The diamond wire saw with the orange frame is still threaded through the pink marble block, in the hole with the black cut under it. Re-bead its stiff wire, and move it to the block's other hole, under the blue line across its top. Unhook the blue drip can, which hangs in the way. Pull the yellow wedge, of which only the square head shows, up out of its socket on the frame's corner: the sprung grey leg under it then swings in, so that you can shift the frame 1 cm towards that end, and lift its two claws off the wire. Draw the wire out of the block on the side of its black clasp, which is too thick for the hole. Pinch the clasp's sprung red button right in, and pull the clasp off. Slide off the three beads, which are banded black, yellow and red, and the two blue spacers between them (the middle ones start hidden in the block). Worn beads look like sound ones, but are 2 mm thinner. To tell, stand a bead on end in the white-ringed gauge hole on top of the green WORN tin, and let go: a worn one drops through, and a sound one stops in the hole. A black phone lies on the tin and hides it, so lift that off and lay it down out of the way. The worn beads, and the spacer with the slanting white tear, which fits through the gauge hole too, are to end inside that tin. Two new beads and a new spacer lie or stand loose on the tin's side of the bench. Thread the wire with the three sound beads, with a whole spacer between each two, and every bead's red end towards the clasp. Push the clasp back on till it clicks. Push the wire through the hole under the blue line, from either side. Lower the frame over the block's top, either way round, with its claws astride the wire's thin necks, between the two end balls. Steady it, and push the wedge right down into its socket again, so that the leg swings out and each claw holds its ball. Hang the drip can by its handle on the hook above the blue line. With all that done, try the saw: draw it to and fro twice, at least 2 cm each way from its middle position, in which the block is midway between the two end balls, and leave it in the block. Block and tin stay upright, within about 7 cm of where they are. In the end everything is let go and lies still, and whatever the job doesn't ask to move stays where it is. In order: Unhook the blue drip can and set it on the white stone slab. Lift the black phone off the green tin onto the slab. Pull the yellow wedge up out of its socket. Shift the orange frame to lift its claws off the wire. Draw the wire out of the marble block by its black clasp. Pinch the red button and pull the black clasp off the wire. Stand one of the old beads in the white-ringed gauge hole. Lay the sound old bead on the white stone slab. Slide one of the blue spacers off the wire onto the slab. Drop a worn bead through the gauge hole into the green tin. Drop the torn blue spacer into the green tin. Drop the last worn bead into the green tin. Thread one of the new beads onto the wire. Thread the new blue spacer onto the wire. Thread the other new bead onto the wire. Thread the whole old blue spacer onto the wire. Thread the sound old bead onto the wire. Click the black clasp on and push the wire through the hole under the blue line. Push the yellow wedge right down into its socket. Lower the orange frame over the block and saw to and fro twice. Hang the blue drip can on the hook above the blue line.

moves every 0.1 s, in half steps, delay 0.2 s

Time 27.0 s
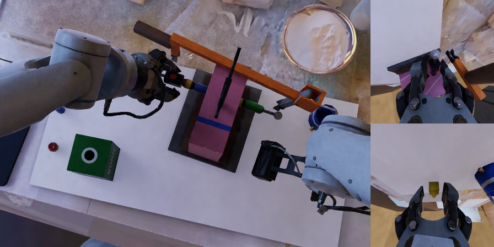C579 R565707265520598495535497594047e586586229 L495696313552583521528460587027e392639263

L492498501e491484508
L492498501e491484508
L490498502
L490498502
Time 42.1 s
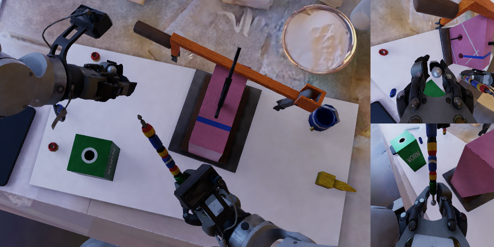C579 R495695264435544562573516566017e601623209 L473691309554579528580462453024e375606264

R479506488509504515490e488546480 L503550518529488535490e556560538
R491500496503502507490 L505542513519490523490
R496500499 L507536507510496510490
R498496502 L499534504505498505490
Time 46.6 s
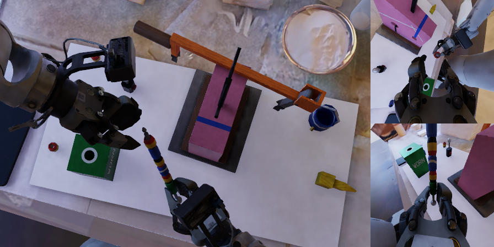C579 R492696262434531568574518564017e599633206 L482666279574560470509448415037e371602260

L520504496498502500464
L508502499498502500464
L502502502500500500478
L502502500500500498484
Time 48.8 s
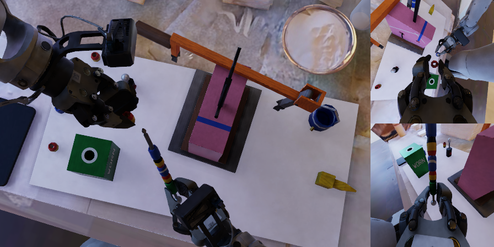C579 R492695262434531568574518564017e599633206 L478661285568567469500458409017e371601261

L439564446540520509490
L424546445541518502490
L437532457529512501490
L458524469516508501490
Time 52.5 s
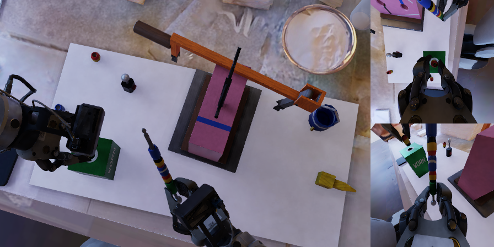C579 R492696262434531568574518564017e599633206 L459679276554583486481496402015e363596247

L524512575497502505490
L509528559502494500490
L481562540503486495490
L466586533507480493490
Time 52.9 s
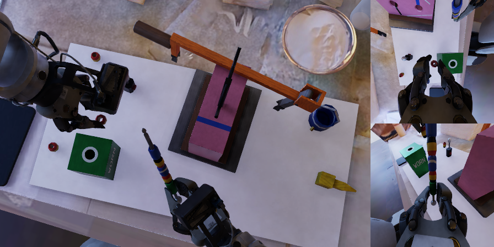C579 R492696262434531568574518564017e599633206 L464680290550585481478492403015e370602260

L457592529506484497490
L463582529504490497490
L479562520502494500490
L489550508
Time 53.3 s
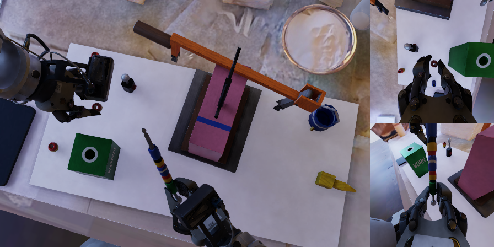C579 R492696262434531568574518564017e599633206 L459695298555583492488498401015e370605259

L500538502e507526505
L500534500e506524501
L502518498500500498520
L502504498500500498520
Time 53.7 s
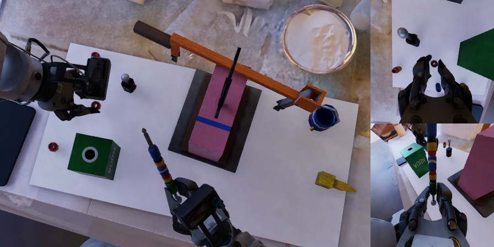C579 R492696262434531568574518564017e599633206 L457705301555583493490499401015e372609261

L500500500500500500516
hold
hold
hold
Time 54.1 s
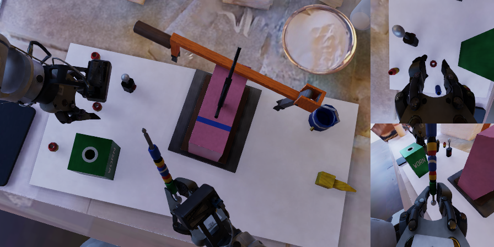C579 R492696262434531568574518564017e599633206 L457706300556583493490499401033e372610261

L492480501
L484460501
L488452502500498498500
L498456498496498499500
L521450482481496497500
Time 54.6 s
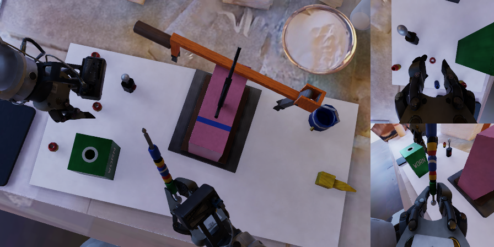C579 R492696262434531568574518564017e599633206 L455701300555583493490498401034e371608259

L543438469469492496500
L560420460462488493500
L566404453457486490500
L570410442463484485500
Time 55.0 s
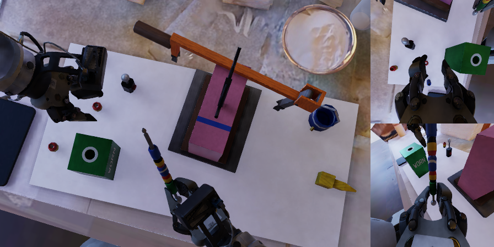C579 R492696262434531568574518564017e599633206 L459690295558579481496479402034e370606259

L573424433468482484500
L567454426475484484500
L566476429483488485500
L554494443488492490500
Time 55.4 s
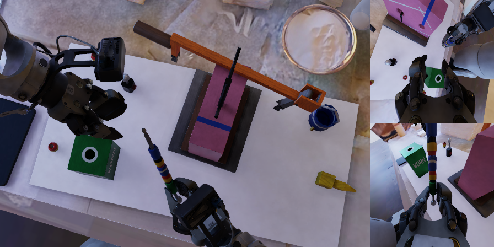C579 R492696262434531568574518564017e599633206 L476672282571564470506453412034e371605260

L548502462493496493500e509528506
L541504480e514530512
L537504489
L520502496500502500466
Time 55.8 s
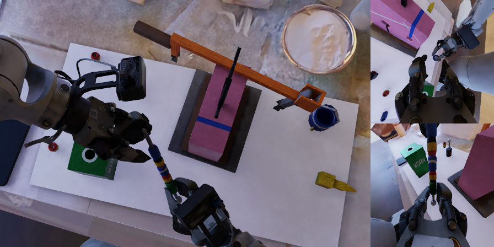C579 R492696262434531568574518564017e599633206 L485672274575559470507448415034e371607260

L506500499500502500466
L500498502502500500480
L502498500502500500485
L502498500500500500485
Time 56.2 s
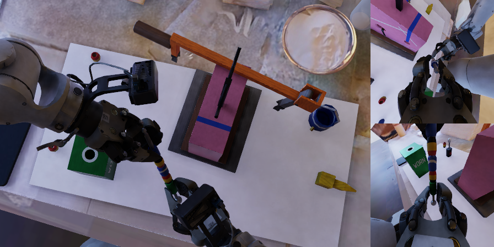C579 R492696262434531568574518564017e599633206 L489672273575559469506447415016e373610262

L502498500500500500485
hold
hold
hold
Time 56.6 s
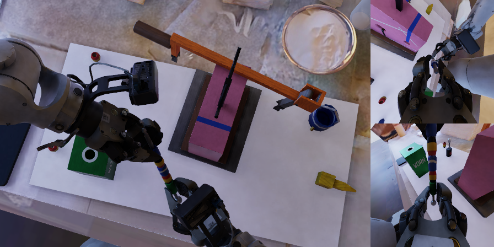C579 R492696262434531568574518564017e599633206 L489672273575559470507448415016e373609262

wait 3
L494478511
L488458525
L482434542
L477422551
L480434546
L483454538
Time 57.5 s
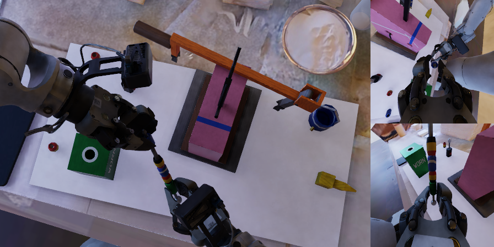C579 R491695262434531568574518564017e599633206 L486663278574559468506447416016e372607261

L473496542503492507490
L463526552507486513490
L449562563514486518490
L440586570520488521490
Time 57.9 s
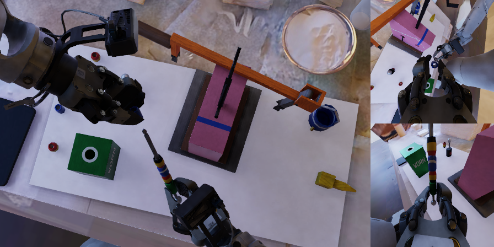C579 R492696262434531568574518564017e599633206 L482657287574562473510449414016e371604261

L437600567522488520490
L439606562524490518490
L437612557526488518490e496524489
L439614552528488517490e496526489
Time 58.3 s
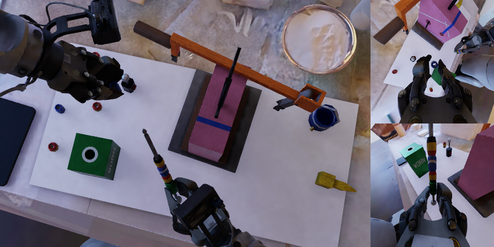C579 R492696262434531568574518564017e599633206 L471674301566574490523467408016e370605259

L444602539527488513490
L445594535527488513490
L461576518516492511490
L474560505507494507490
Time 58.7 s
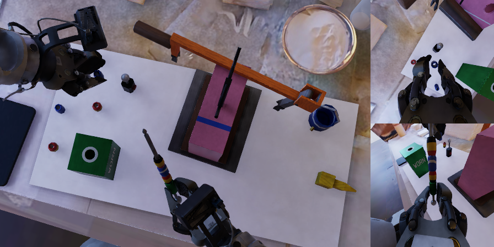C579 R492696262434531568574518564017e599633206 L459694314557581514534492406016e370609258

L492544500
L495540495
L497524496498500500519
L495512497498500500519
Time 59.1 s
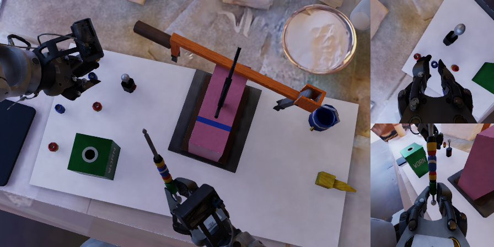C579 R492696262434531568574518564017e599633206 L455705316554582521537500407016e371611258

L497504496500500500515
L497504496
L497504496
L497504496
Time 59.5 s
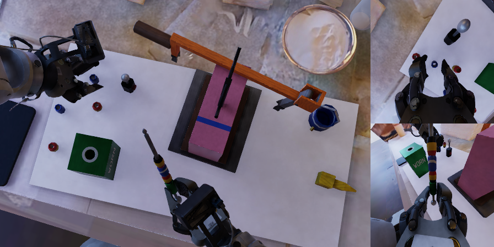C579 R492696262434531568574518564017e599633206 L455707316554582521538500407033e371612258

L497504496
L497504496
L497504496
L497504496
L497504496
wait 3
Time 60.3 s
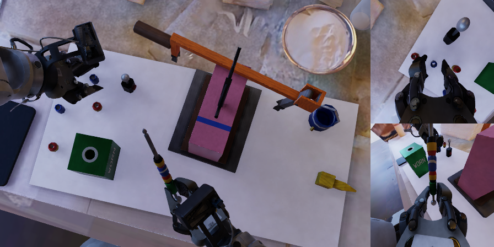C579 R492696262434531568574518564017e599633206 L455707315553582521537499407033e371612258

hold
L491480498
L485460495
L489452496498500498500
L499456494497502496500
L527454481488506492500
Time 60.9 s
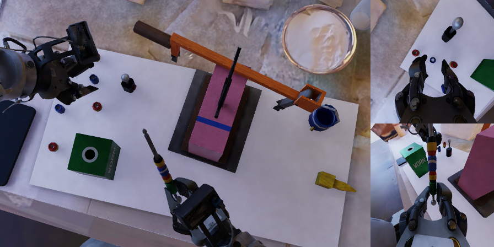C579 R492696262434531568574518564017e599633206 L453703314553582520538498407033e369609257

L551452468479510488500
L570438452474516482500
L577430435470518479500
L573428423472516479500
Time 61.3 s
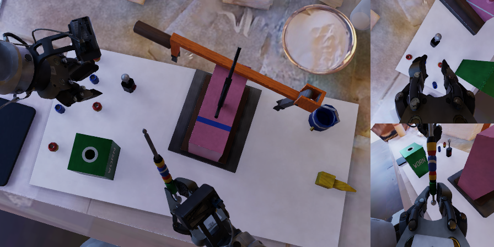C579 R492696262434531568574518564017e599633206 L459694307560580507532484407033e369607256

L563434415474516479500
L555446402476516480500
L550458399481514483500
L549478405484510489500e499518494
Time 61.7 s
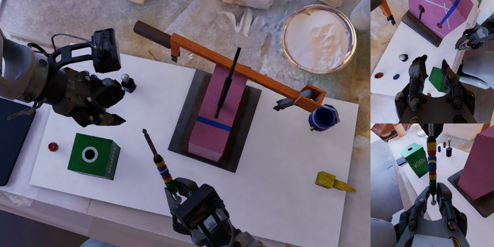C579 R492696262434531568574518564017e599633206 L473681290571569483517460410033e370608258

L547492416486506490500e504528497
L546498442490504492500
L543504469495504497500
L539502489
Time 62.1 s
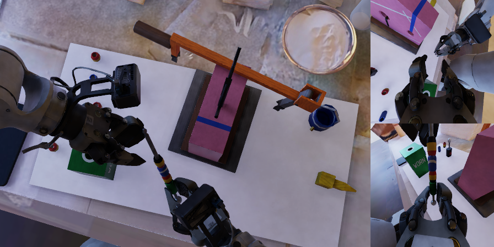C579 R492696262434531568574518564017e599633206 L483677273575560472508450414033e370611257

L536502495
L519502503500500500467
L506498501500500500467
L500498502500500500480
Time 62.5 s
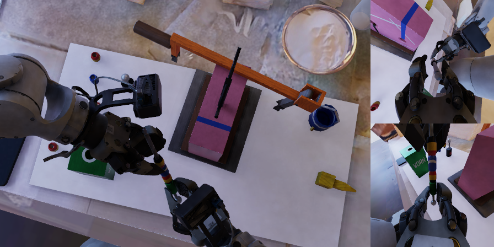C579 R492696262434531568574518564017e599633206 L490678270575559470506448415027e373616260

L500498500500500500486
L500498500500500500486
L500498500500500500486
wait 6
L496480511
L490458524
L483432540
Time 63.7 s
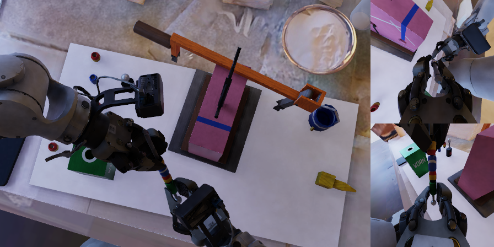C579 R491695262433531568574518564017e599633206 L490677270575559470507448415015e373615260

L479416549
L479416551
L481424548
L478454535506502499490
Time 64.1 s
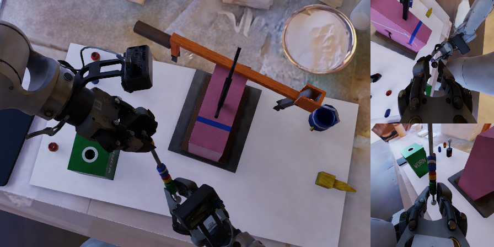C579 R491695262433530568574518564017e599633206 L486663277574559469507447415015e372610260

L476480525510506498490
L464526515520514506490
L456558514529522513490
L450580493534524518490
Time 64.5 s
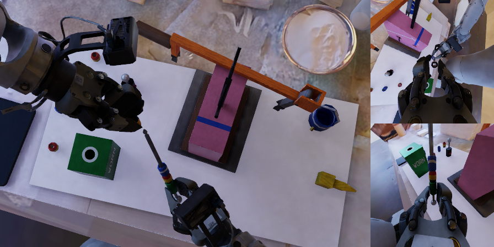C579 R492696262434531568574518564017e599633206 L481656283573561469503453412015e370607259

L447592475538524519490
L436574451541522513490
L424554445542518506490
L434538453529512503490
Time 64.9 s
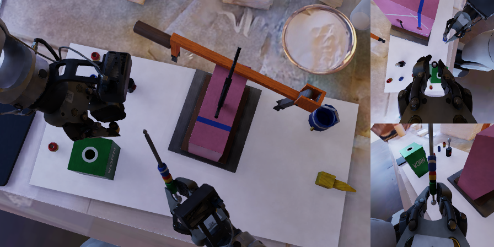C579 R492696262434531568574518564017e599633206 L471672282560577478491480403015e368604255

L453530466514508501490
L477530484506502501490
L492534491
L499520494
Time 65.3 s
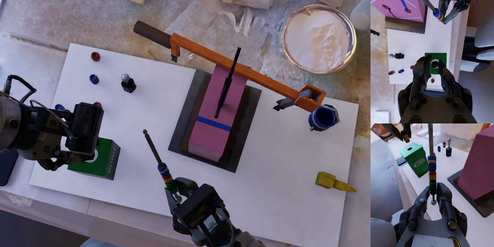C579 R492696262434531568574518564017e599633206 L460679275558581489483499401015e363593246

L500508498
hold
hold
hold
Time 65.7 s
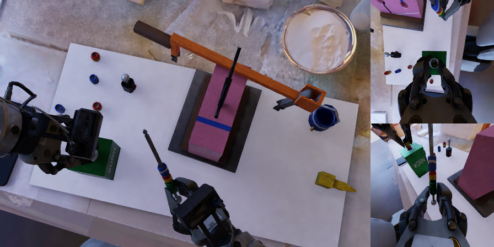C579 R492696262434531568574518564017e599633206 L459682274558581489483499401015e363593246

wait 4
L500500500500500500519
L500500500500500500519
L500500500500500500515
hold
hold
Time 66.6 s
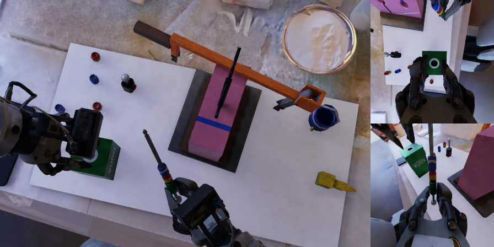C579 R492696262434531568574518564017e599633206 L459683274558581489483499401031e363593246

hold
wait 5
L500484500
L502468500
L519472513492498501500
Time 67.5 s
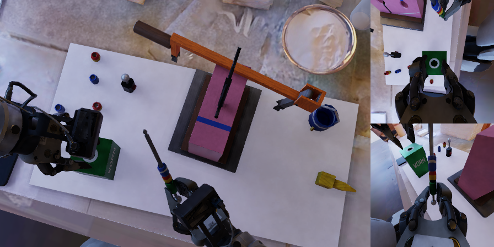C579 R492696262434531568574518564017e599633206 L459682274558581489483499401033e363594246

L535486524484494501500
L565492531475486497500
L581492530466482494500
L578492506469482488500
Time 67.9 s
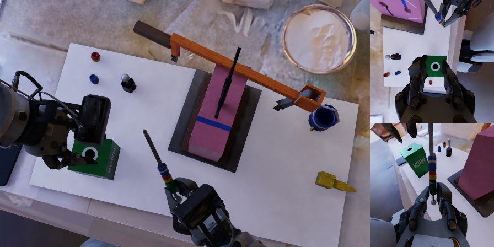C579 R492696262434531568574518564017e599633206 L466679277558579482489485402033e365600250

L566494483475482484500
L557508455466480484500
L552520441459476485500
L546526455470484491500
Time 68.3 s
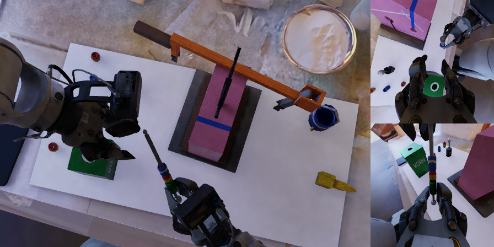C579 R492696262434531568574518564017e599633206 L479677275568569475499467406033e370610257

L543524471481492495500
L540514486491496498500e519546505
L531512492e517540503
L518504499500500500467
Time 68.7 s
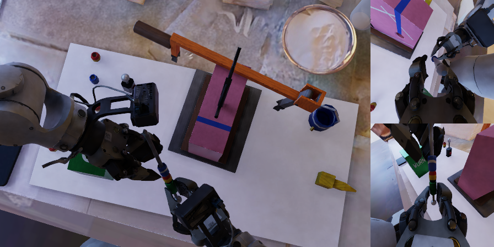C579 R492696262434531568574518564017e599633206 L489682268574560470506450414033e373617258

L504502501500500500467
L501500504500500500481
L500498502500500500486
L500498502500500500486
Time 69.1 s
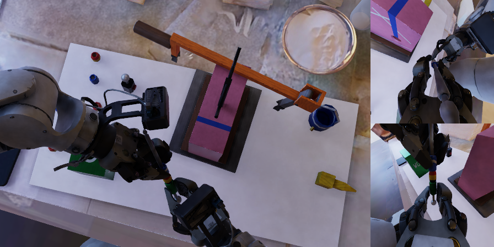C579 R491695262433531568574518564017e599633206 L492683267574560470506449414016e375621259

L500498502500500500486
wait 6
L494478511
L490460522
L483434538
L478420545
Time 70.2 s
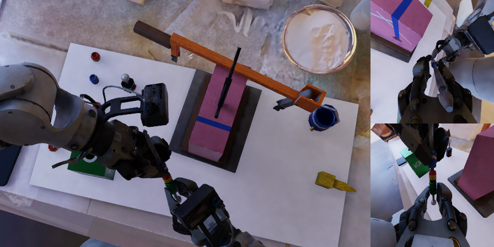C579 R491695262434531568574518564017e599633206 L491680268574559469506448415016e374620259

L477412551
L477414551
L480428546
L483442540
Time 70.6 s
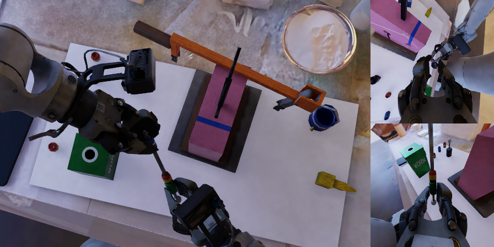C579 R491695262433530568574518564017e599633206 L487664277574559469506448415015e372613259

L473476521511502502490
L463502511517508503490
L457544498521516514490e492500489
L457574498526522521490
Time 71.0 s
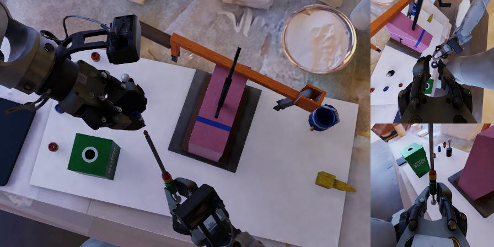C579 R491695262433531568574518564017e599633206 L482655283574561471504453412015e371609259

L455582480530524519490
L452582470534524518490
L435568455537522511490
L426550451537520503490
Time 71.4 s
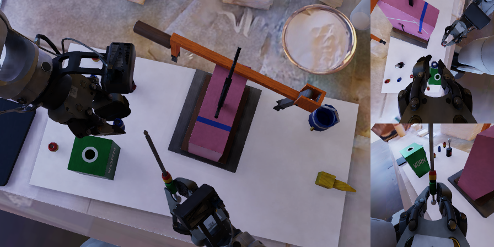C579 R491695262434531568574518564017e599633206 L473669282561576476495474404015e369607256

L433540458525512503490
L453532468514506501490
L476530482506504501490
L490532488
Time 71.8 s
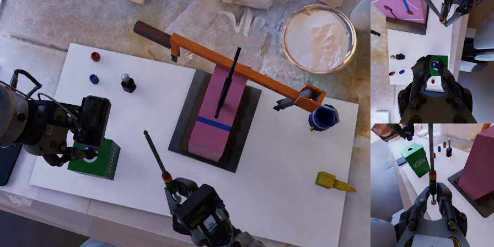C579 R491696262434531568574518564017e599633206 L461678276557581489484498401015e363595248

L499520494
L499508496
L500504498
hold
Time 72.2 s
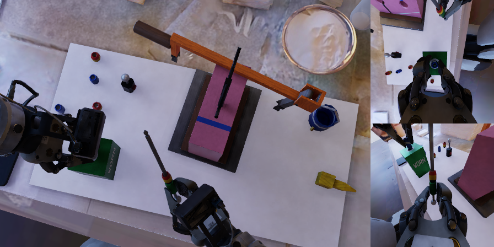C579 R491696262434531568574518564017e599633206 L459682274556582489482499402015e363594247

L497502496
L497502496
L497502496
L497502496
L497502496
L497502496
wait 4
